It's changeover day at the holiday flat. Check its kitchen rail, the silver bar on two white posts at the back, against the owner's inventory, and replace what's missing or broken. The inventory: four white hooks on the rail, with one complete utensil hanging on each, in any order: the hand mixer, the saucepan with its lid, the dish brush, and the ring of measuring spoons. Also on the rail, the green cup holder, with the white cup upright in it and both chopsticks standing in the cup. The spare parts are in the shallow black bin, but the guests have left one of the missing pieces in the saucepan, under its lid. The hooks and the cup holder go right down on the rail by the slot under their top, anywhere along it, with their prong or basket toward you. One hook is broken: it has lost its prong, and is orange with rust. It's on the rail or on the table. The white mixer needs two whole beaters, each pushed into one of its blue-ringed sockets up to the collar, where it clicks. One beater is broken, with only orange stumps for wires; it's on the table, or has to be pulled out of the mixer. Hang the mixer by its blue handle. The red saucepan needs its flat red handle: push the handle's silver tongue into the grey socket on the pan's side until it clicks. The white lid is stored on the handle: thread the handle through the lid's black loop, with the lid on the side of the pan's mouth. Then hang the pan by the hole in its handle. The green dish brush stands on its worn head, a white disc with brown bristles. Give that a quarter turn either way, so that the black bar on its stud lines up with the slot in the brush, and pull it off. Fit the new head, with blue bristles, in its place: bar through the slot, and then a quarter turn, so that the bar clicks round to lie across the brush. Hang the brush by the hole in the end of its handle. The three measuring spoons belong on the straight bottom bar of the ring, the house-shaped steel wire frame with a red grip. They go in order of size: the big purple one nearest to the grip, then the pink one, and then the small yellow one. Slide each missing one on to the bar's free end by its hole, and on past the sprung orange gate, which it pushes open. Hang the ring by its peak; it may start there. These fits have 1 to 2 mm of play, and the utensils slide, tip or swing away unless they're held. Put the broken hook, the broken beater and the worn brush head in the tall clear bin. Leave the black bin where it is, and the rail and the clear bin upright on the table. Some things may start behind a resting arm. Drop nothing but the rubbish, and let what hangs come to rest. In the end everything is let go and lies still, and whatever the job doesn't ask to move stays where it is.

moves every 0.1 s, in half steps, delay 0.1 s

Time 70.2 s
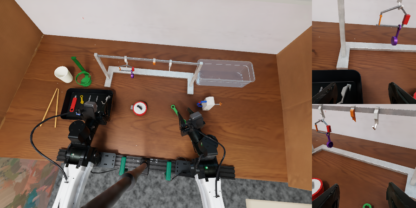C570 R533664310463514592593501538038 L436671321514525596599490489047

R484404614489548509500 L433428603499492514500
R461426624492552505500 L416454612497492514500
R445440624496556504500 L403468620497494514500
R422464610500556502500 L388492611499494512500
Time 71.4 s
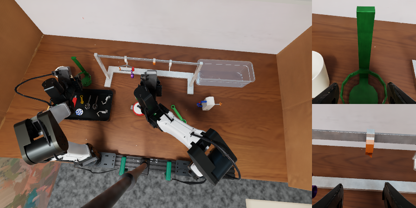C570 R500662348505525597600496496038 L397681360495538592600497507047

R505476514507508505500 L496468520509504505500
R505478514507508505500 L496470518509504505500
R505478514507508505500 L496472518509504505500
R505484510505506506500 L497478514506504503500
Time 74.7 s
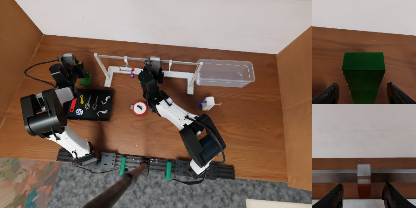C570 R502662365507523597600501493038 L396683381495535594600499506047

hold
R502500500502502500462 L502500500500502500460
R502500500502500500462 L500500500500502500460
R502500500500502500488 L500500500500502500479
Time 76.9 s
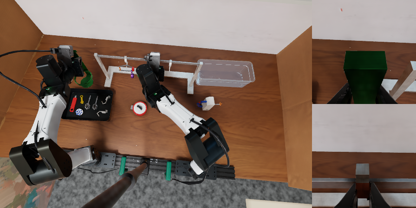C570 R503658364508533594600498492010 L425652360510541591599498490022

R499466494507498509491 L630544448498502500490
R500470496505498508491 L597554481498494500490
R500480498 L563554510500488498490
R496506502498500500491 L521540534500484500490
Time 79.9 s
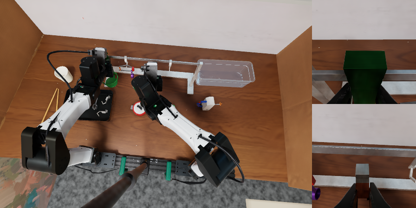C570 R499655344504537593600496497010 L445661370509541591600499490022

R528440343505510506491 L494560503490500499490
R571470395499514506491 L494562499490500499490
R606502452493518507491 L493566495490500499490
R628548520484518503491 L493568493490500501490
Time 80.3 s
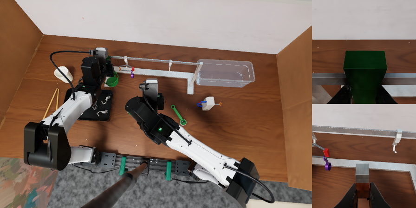C570 R505648325505539592600497495010 L445662371509539592600499490022

R624574557478510502491 L493572491490500501490
R619588567476498500491 L493572489486500501490
R614590562476488498491 L493572489484500501490
R619592543478482498491 L493568489482500502490
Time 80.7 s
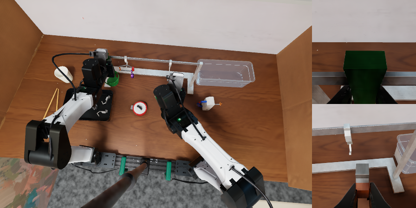C570 R530658337515546587598501482010 L445663372510537592600498490022

R621590529482478498491 L493562489484500501490
R627588506486474497491 L493560489484500501490
R628578492490472497491 L493560489484500501490
R617568503496470496491 L495548490488500501490
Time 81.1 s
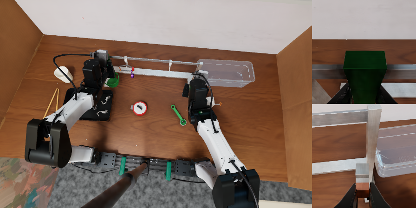C570 R559670342516550585598501481010 L445666372509538592600498491022

R605556524502468498491 L495544488488500501490
R565562572498470498491 L495542488488500501490
R532564609492474499491 L497540488488500501490
R513548637498478500491 L495540488488500501490
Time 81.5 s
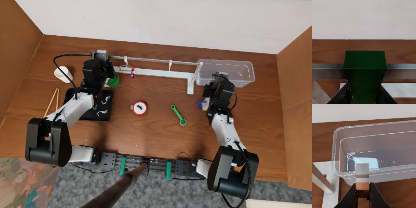C570 R577682352510552585599501487010 L445666372510538592599498490022

R515530641506484499491 L495540488488498503490
R512526605506490499491 L496524496492498503490
R509524573504492500491 L496508504496498502490
R502504538504494498491 L498508504
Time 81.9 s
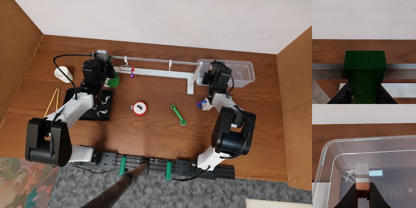C570 R580689372507551586600501492010 L445666372510538592599497490022

R498490520504494498491 L498508504
R497486508504494498491 L498506502
R497488506 L498498504
R496490504 L498498504
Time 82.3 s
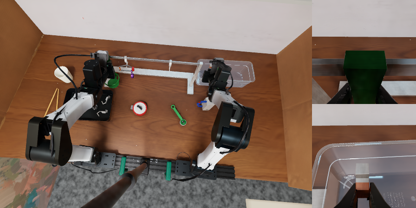C570 R580689374506550586600500492010 L445667372510539591599498490022

R496490504 L500496504
R496490504 L500496504
R498492504 L500494504
R500496502 L500498504
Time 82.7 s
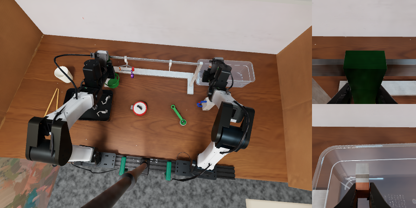C570 R579688374505550587600500495010 L445667372510540591599498490022

L500496502
L500496502
L500496502
L500498502
R502500500500502500537 L500498502502500500526
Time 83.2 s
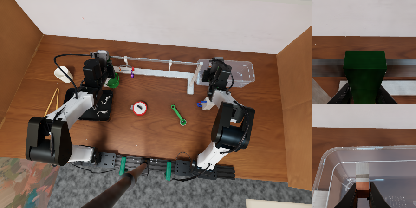C570 R579688374504549587600500495010 L445667372510540591599498490022

R502500500500502500537 L500498502500500500526
R502500500500502500523 L500496502502500500519
L500474504508500499500
L502470504510500499500
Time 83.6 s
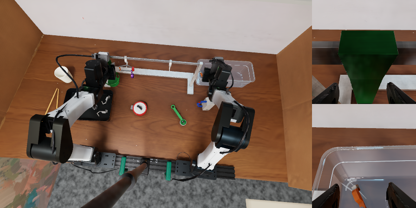C570 R579688374504549587600500495046 L444671372509544590600498491046

L502472502508500497500
L502474502508502497500
L502478500506502497500
L502480478
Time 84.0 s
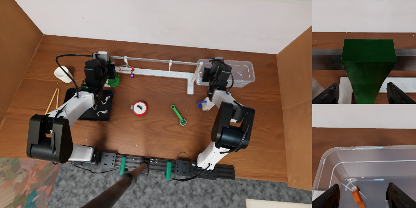C570 R579688374504549587600500495046 L444669372509542590600498491046

L502484454500502500500
R481490474491500509500 L502490432
R463480447481500516500 L500504418492504501500
R446446417473504531500 L481540405476508504500
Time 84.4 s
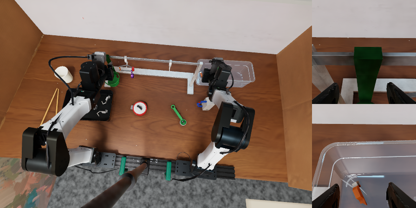C570 R578691370503557582600503494046 L443662364509539592600498491046

R436410399469508539500 L466574395463512507500
R417406385464512546500 L455606388451518511500
R403408386464514549500 L453622386445524511500
R386418392464518544500 L457624385441530512500
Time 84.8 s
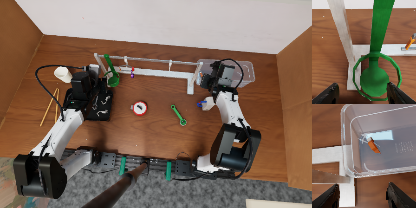C570 R567681349495578563597520484046 L434675346509561579599500489046

R374428397463522538500 L461620387441536512500
R365438408463526530500 L469616400447536509500
R369446414462532522500 L474614412453536508500
R369456426463536511500 L493604450466528505500
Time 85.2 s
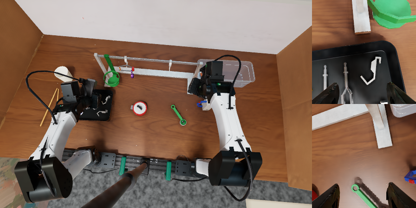C570 R544672330485590540591529471046 L425691330512582556598501478046

R367464432462538506500 L506586483480522502500
R362478442462540500500 L513558493490514497500
R360496447462542498500 L515542485487510495500
R356522461463542493500 L516534478487508495500
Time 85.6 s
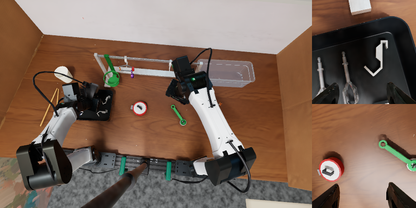C570 R515666318488598518587519454046 L424698330513585551596503471046

R355538471467540493500 L514530479489506495500
R365572494473536490500 L512528479489504495500
R378596507479532488500 L512528479489504495500
R399606515483528488500 L512524483491504495500
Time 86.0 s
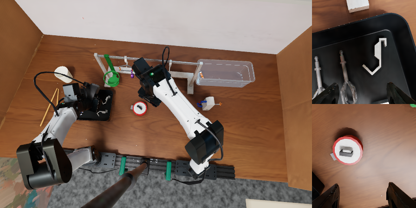C570 R492675317493600507581510443046 L425700329514586549596501470046

R413606518487522487500 L509518487494504497500
R447586513493516491500 L505508493
R474572504497510494500 L502504496
R496538496499506494500
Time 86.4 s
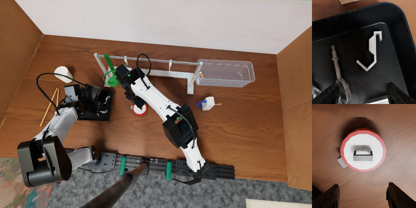C570 R480690321495600503577505436046 L426702328516587547595499469046

R509526487495504492500
R512524483495502490500
R512524483493502491500
R512524483493500491500
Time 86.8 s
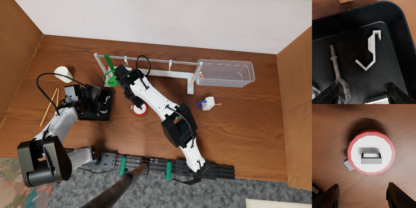C570 R480691321495600503576506435046 L426702328516587547595499469046

R510522483495500490500
R511520485495500490500
R507514489497500494500
R505508493
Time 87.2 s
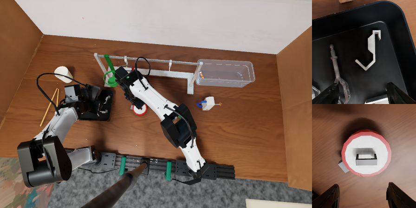C570 R481693320498600502576503435046 L426702328516587547595499469046

R504504498
hold
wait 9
R503516508 L505518508500498496500
R507536513 L509536513499496494500
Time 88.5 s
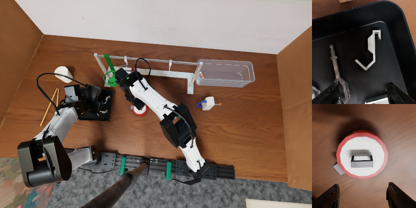C570 R481694320498600502576503435046 L426702328516587547595499469046

R511554509 L510552519497496494500
R512566503496496498500 L514554521495496494500
R512560501496496496500 L514544519498496496500
R514550501496496496500 L511532515
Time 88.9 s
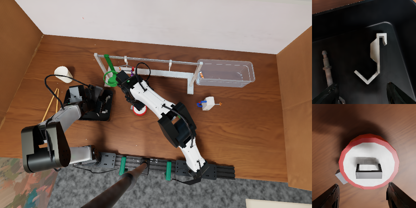C570 R480702320497600503576504435046 L427711332517587546595497469046

R508538497 L507524513
R502534496498496498500 L505522516
R504526496496496496500 L503514510
R506520495496496496500 L501506506
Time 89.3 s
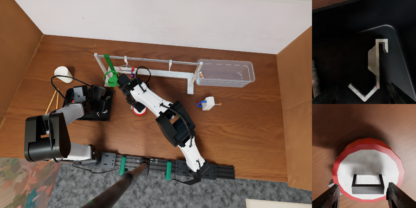C570 R480706320498600503576504436046 L428714333518587547595497469046

R506514497 L500504502
R506508499 L500504502
R506508499 L500504502
R506508499 L500504502
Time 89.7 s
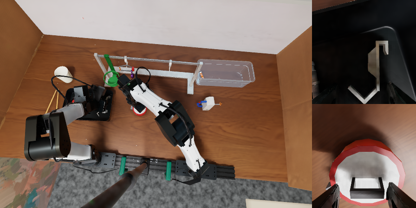C570 R480707320498600502577503436046 L429714334518587547595496470046

R506508499 L498504502
R504506498 L498504500
R504504498 L498504500
R502502498
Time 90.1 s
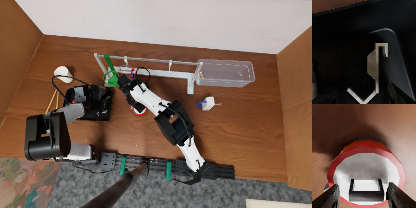C570 R481708320498600502578502437046 L429714334518586547595496471046

hold
hold
hold
R500500500500500500460 L498504500498500500460
R500500500500500500460 L498504498498500500460
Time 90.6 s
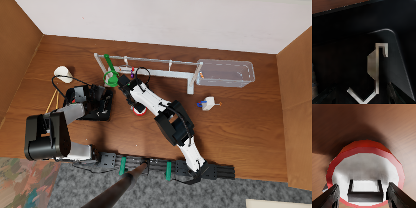C570 R481708320499600502578502437031 L430714334519586547595495470030

R500500500500500500471 L492502499498498502472
R500500500500500500471 L492502499498500502472
R500500500500500500470 L492502499498500502472
L492502499
L492502499
L492502499
L494502501
hold
L496500500
L496500500
L496500500
L496500500
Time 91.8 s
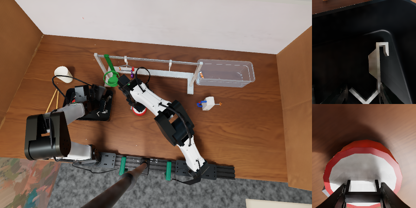C570 R481708320499600502578502437031 L430714334519586547595495470030

hold
hold
hold
hold
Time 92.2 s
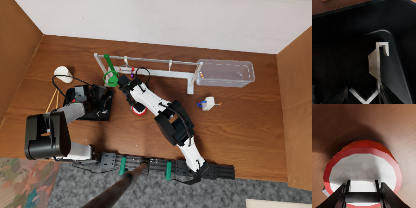C570 R481708320499600502578502437031 L430714334519587546595495469030

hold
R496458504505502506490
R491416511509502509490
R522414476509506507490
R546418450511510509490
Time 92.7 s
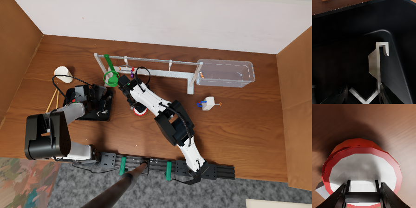C570 R484704316501600499578499437031 L430714334519587546595495469030

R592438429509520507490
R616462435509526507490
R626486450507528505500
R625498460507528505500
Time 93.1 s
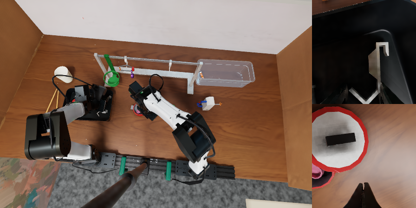C570 R502701304500600500572500430000 L430714334519587546595495469030

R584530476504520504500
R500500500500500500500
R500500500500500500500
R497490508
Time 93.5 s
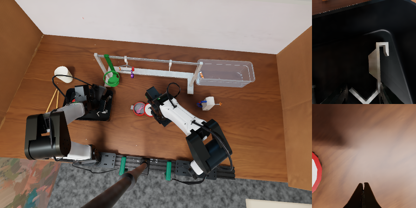C570 R511704300502600498567497426000 L430714334519587546595495469030

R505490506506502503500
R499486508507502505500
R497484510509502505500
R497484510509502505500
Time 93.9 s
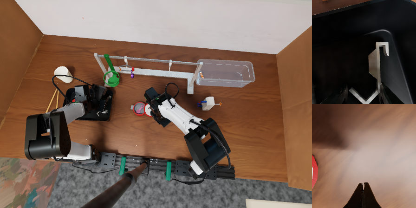C570 R511705300502600497567496426000 L429714334519587546595495469030

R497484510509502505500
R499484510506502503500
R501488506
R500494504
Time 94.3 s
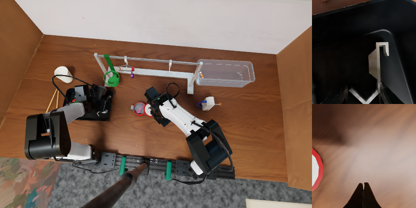C570 R511704301501600500566499425000 L429714334519587546595495469030

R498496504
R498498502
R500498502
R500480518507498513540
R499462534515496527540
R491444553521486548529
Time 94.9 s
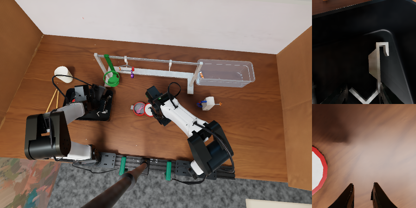C570 R511701305495600505565507424039 L429714334519587546595495469030

R483440556522472562507
R471458551516462569500
R458474542512456569500
R445506515503460552500
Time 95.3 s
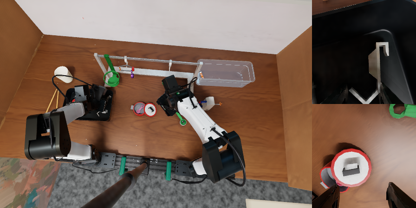C570 R511692319464591521563540433046 L429714334519587546595495469030

R441532493495468535500
R454542478490476519500
R470532477489484511500
R478518480491488509500
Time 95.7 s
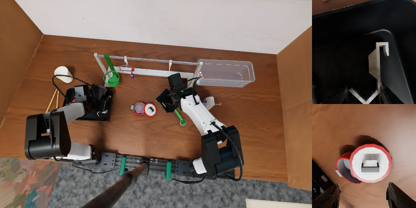C570 R507694321452586518564549440046 L429714334519587546595495469030

R480516484493490507500
R480518484493492507500
R483518486492492505500
R487516485492494505500
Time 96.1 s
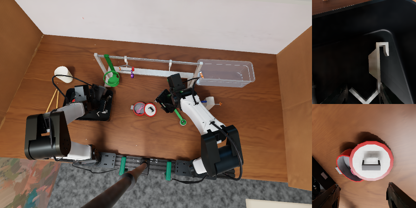C570 R505694320450585516564549441046 L429714334519587546595495469030

R491510491494496503500
R495504494
hold
hold
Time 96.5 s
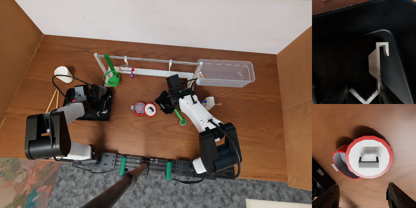C570 R504696318448585513564549441046 L429714334519587546595495469030

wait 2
R492520499500498496500
R482540498497496492500
R474558498497496492500
R476566500497500492500
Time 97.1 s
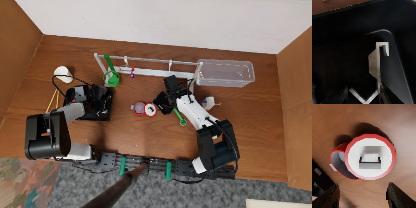C570 R500700318448585510567548443046 L429714334519587546595495469030

R484556503499504494500
R490546505499508494500
R495534507499508494500
R494528505498508496500
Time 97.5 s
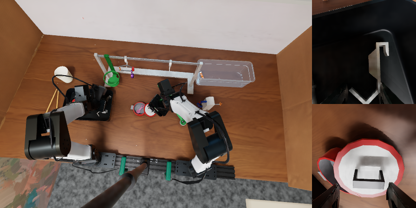C570 R496708318448585510568548445046 L429714334519587546595495469030

R500520504498508496500
R504512504498508496500
R507506505500506496500
R507506505502506496500
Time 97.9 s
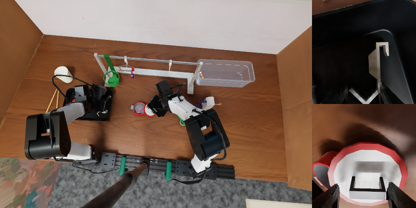C570 R495710318448585509568547444046 L429714334519587546595495469030

R507506505502506496500
R509506505501506494500
R506504503500506496500
R504502504
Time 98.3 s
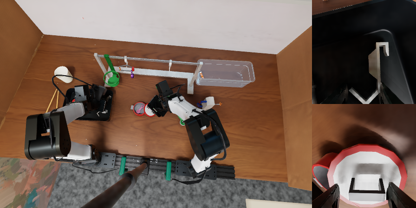C570 R496710318449586510567547442046 L429714334519587546595495469030

hold
hold
hold
hold
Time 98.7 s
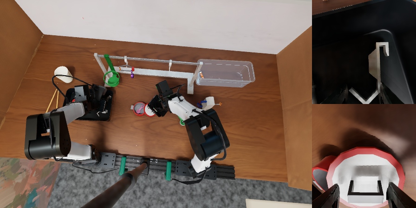C570 R496710319450586511567546442046 L429714334519587546595495469030

R500500500500498500460
R500500500500498500460
R500500500500498500471
R500500500500500500470
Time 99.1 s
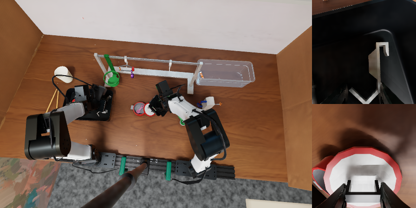C570 R496710319450586511567546442031 L429714334519587546595495469030

R500500500500500500470
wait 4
R497458508506500501490
R494416519510500503490
R515412491502512480490
R532412473500522462490
